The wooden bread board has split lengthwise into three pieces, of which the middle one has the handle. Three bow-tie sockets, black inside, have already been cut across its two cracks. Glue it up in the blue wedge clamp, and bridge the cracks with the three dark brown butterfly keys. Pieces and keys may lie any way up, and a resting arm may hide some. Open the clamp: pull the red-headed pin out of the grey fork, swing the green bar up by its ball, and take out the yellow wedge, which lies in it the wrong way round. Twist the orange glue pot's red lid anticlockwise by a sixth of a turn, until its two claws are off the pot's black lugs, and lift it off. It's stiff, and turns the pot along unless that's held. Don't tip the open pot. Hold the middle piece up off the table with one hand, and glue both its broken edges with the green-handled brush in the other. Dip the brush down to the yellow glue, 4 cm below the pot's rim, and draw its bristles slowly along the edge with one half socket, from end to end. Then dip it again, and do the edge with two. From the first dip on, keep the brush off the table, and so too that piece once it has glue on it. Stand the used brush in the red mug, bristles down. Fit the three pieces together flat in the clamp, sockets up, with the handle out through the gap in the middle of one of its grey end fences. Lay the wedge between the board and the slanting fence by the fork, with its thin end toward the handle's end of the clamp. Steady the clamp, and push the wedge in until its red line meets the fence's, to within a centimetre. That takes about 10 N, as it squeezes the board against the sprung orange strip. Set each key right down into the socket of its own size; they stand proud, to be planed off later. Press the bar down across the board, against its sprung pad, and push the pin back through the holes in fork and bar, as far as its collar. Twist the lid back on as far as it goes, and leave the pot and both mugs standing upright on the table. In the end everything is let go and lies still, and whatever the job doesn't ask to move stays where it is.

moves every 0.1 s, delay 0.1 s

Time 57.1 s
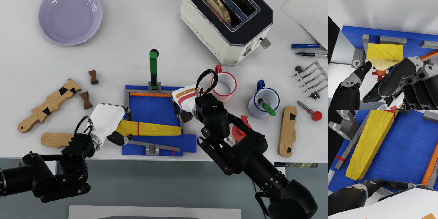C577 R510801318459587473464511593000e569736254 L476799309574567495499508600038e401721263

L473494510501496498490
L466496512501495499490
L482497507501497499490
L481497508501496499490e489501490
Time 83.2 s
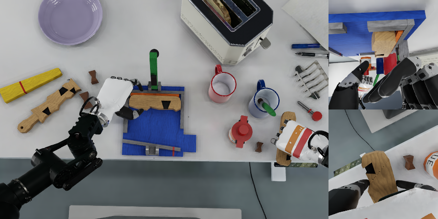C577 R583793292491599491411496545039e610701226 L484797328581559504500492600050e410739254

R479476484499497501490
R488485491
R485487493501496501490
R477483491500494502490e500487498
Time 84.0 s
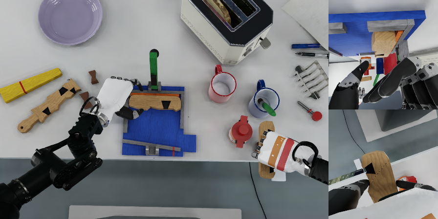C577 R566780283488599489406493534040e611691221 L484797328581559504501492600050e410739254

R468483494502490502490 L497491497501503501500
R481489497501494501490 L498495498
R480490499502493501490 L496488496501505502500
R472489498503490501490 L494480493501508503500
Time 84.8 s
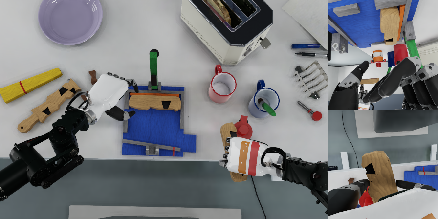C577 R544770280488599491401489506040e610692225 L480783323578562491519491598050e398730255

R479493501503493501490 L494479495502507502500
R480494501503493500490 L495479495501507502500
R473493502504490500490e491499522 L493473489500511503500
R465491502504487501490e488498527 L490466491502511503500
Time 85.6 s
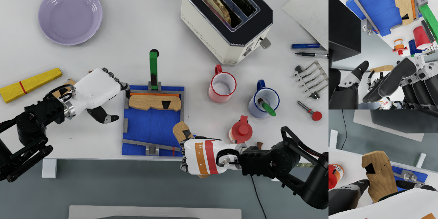C577 R520765281491600498404491474040e602694244 L474760314565570470550491586050e387713256

R466494505505489498490e475490531 L502481482501511504500
R466493504505489498490e472485530 L504483482502512503500
R480495504504493498490 L502490491501507502500
R484496503503495499490 L503495492501505502500
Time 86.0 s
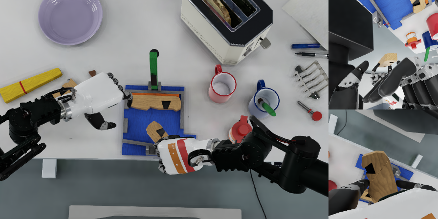C577 R507763283494600503409495460040e593692255 L475753308557573462563492577050e385707256

R483498503503495498490 L506497488501505502500
R482497502503494498490e479484515 L506498487500505502500
R485497502502495499490e480480512 L504499490500505501500
R489497504502497498490 L504499492500504501500
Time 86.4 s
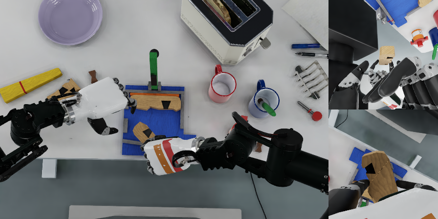C577 R500762283496600505412499453040e587689260 L477751303552575459568492573050e385706257

R492498503502498499490 L503500495
R494499502 L503501495500502501500
R494499502501498499490e488487505 L503502494500503501500
R492498502e486484505 L504502494500503501500
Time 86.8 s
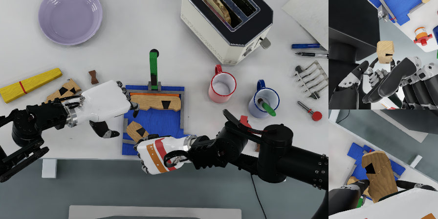C577 R497762284497600507413501451040e583686262 L478751301550575457571493570050e385705257

R492497503502497499490 L504502494
R493498502502498500490 L504502494500502501500
R497499501 L502502496
Re496495501 L501501498
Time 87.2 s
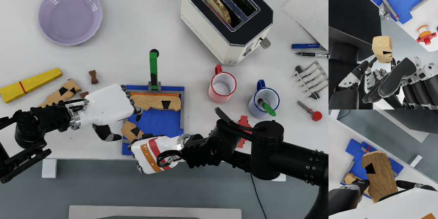C577 R494761285498600508414502448040e579683264 L480751299548576456573494568050e386705258

Re496495501
hold
hold
hold
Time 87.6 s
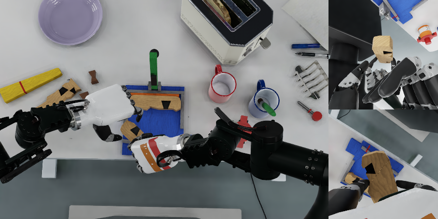C577 R494761285498600509414503448040e578681264 L480751299548576456573494568050e386705258

hold
hold
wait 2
L502505498
L505510497500501499500
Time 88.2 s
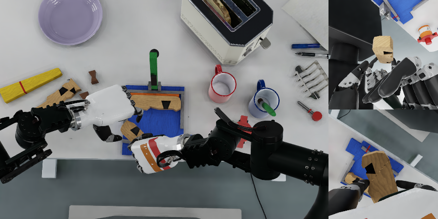C577 R494761285498600509414503448040e578681264 L480751299547576456573494568050e386705258

L506512495
L504511496
L504508496499500500500
L504507496
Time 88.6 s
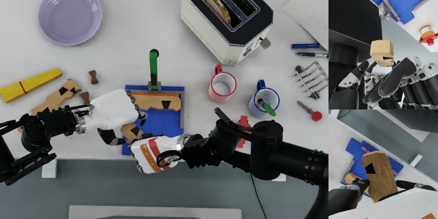C577 R494761285498600509414503448040e578681264 L482755297548576455574493567050e387708258

L503507497
L502505498
L502504498
L503505498
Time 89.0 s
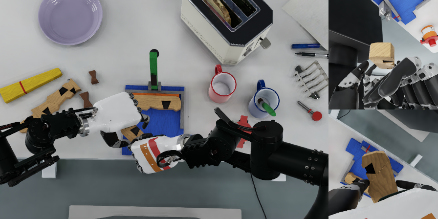C577 R494761285498600509414503448040e578681264 L483757296547576455574494567050e388709258

L502505498
L501502498499500500460
L500501499499500500460
L500500500500500500469
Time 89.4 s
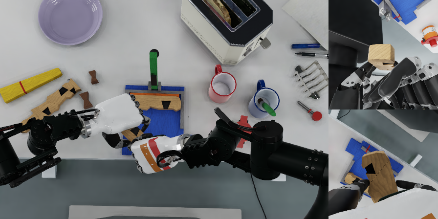C577 R494761285498600509414503448040e578681264 L484759296547576455574494567036e388710259

L500500500500500500468
L500500500500500500468
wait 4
R500500500500500500520
R500500500500500500520
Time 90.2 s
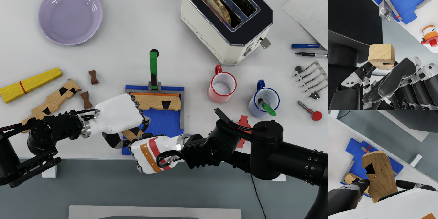C577 R494761285498600509414503448040e578681264 L484759296547576455574494567036e388710259

R500500500500500500515
R500500500500500499505
hold
hold
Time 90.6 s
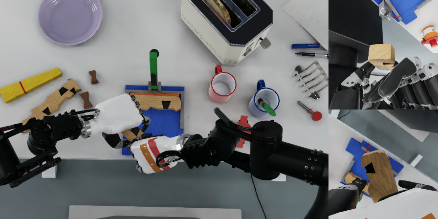C577 R494761285498600509415503448048e578681264 L484759295547576455574494567036e388710259

hold
R500496499
R500492499
R505483500500501501500 L500504502499498499490
R509477500500502502500 L500508503499495499490
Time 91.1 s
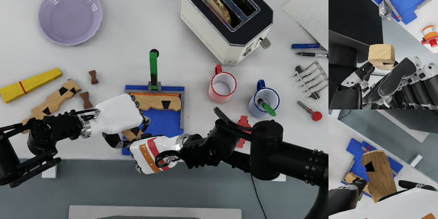C577 R494758284498600508414503448048e579680263 L484759296547575455574494567036e388710258

R519477502502505503500e521483481 L500516505498491499490
R528479503502508504500e528485475 L501520505497489499490
R523486504501507503500 L501516503497492499490
R524491505502508504500 L501519504497490499490
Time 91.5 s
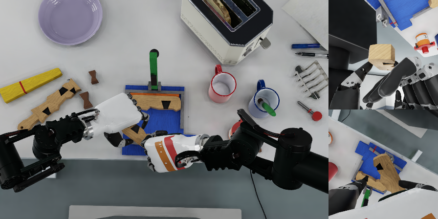C577 R503750285494599510411500455048e588675255 L484764298553574459565495576036e389714257

R531493504502510505500 L500525508497486498490
R528496503501509504500 L500522505496489498490
R519497502501506503500 L500525507496487499490
R516497502501505503500 L501531510496483499490
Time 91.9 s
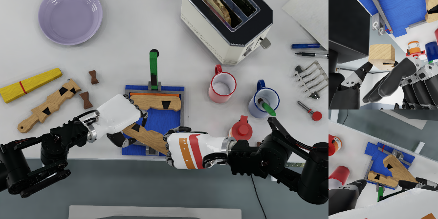C577 R513747286490599514406495466048e597675246 L484773301561571466551497586036e391720256

R511499502500503502500 L501523504497490499490
R504500501 L501523504497490499490
L500527509497486499490
L500526505497489499490
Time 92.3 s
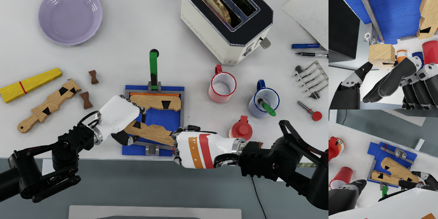C577 R516746287488598514405493469048e599675242 L485783305568569476534500594036e395728254

L500522503498492499490
Re497494500 L500519503498492499490e509517491
Re497494500 L500517502498493500490e509516491
L499513503498494499490
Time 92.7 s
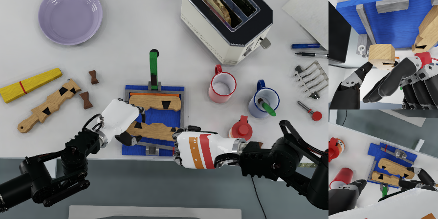C577 R516746287488598514405493469048e599674243 L485792306571568482522502598036e399734252

L499511502499496499490
L499507502
L500506501499497500490
L500507501499497500490
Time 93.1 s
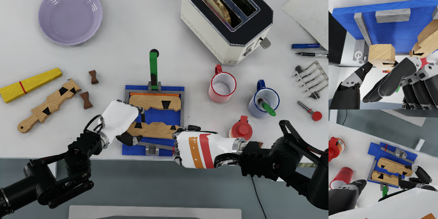C577 R516746287488598514405493469048e599674243 L485795307572567485517504598036e401737250

L499507501499497500490
L499508501
L499507501500498500490e504508493
L499504500e503507493
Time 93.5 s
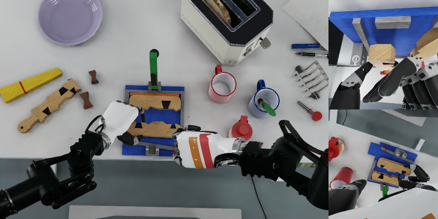C577 R516746287488598514405493469048e599674243 L485798307573567487514504599036e402739250

hold
hold
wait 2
L500504501500499499490
L500508501501499499490
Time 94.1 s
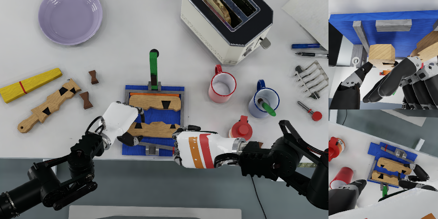C577 R516746287488598514405493469048e599674243 L485799307573567488513504599036e403740248

L499506500
L500506498
L500507499501499500490
L500508499
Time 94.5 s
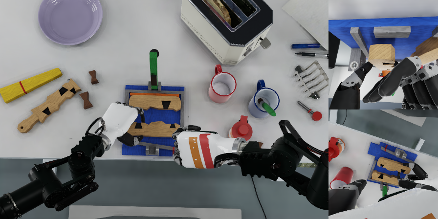C577 R516746287488598514405493469048e599674243 L485801308574567489512503599036e404741247

L500508499
L500507499e504506494
L500506499e504507493
L499504500500500500519
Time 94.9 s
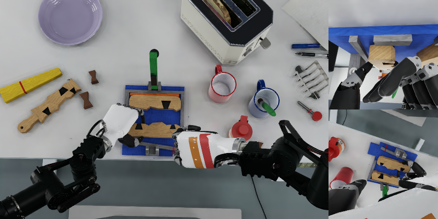C577 R516746287488598514405493469048e599674243 L485804308574567490512502599036e405743246

L499501500500500500519
L500500500500500500516
L500500500500500500506
hold
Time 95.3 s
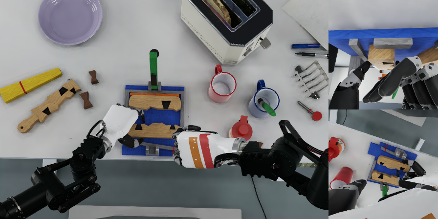C577 R516746287488598514405493469048e599674243 L485805308574567490512502599044e405744245

hold
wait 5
R505505502499502500493 L499496500
R509509504498503501493 L498491500
R518517508497506502500 L494485507499500500500
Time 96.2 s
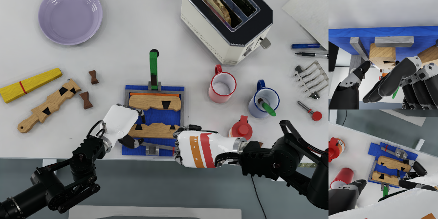C577 R517747287488598513405492470048e599674242 L485804307574567489512503599045e405743245

R524522511496509503500 L493481514497501500500
R518517507497506501500 L495484513
R518517507497506501500 L495486518497502501500
R522521510496508503500 L494488524493504501500
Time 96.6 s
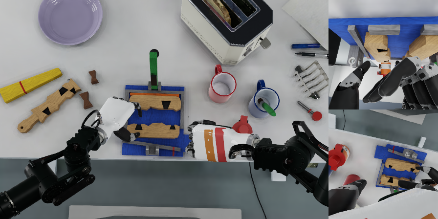C577 R525754291486598511403488479047e601678241 L483798311573566485513507599045e403740249

R527525511496509503500 L491484532494503501500
R526525511496508502500 L492487531494503502500
R526525511496508502500 L494490531494504502500
R525525510496508503500 L495491531493504501500
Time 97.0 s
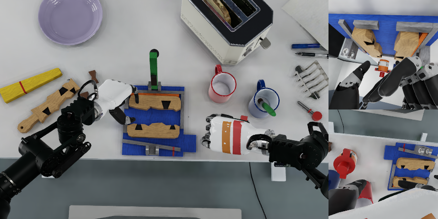C577 R535763296482598508402483492047e602682241 L480794321571566473519519596045e407734258

R525525510496508502500 L496493524495502501500
R526525510496507502500 L497495517497501501500
R523523509497506502500e503521499 L498498511497502501500
R515517504498504501500e505518496 L498498507
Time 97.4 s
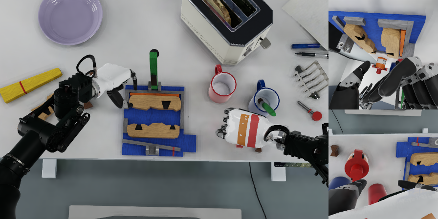C577 R545772300479598505402478503047e602687243 L479792330569564466522526594045e413728265

R512514503498504501500 L499499503
R513513504498503501500
R512512504498503501500
R510510503
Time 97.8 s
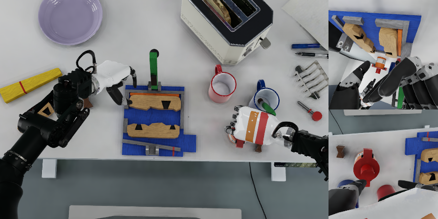C577 R550778303477597504403477509047e603693243 L479792331569564465523527594045e415727266

R508509502499502500500e503512496
R505507501e504512494
R506506500
R506505500499501500500
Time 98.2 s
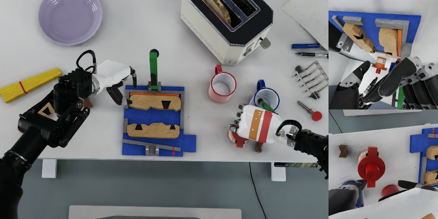C577 R553781304477597504404476511047e604697242 L479792331568564465523527594045e415727266

R505505501
R504505501499501501500
R504505501
R502503500e502507496
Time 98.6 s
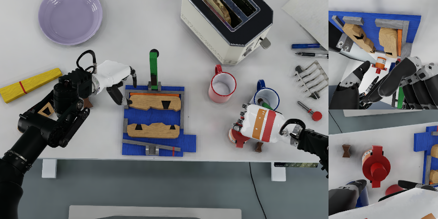C577 R555783305476597504404476513047e603698242 L479792331568564465523527594045e415727266

Re502505495
hold
R501501499
hold
